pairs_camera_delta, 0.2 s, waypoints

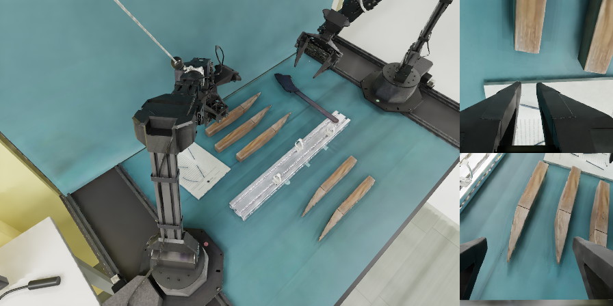R 245 -270 959, -55 82 -18, -84 -54 11, 65. L -77 -98 929, -1 61 79, 75 52 -40, 11. Camera 792, 0 -56 -83

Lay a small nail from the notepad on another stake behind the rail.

R: position x=+0 y=+0 z=+0 rotation rx=-0.1 ry=+0.0 rz=-0.1 grip=+1 | L: position x=-36 y=+19 z=-22 rotation rx=+0.5 ry=-2.2 rz=-3.2 grip=+1
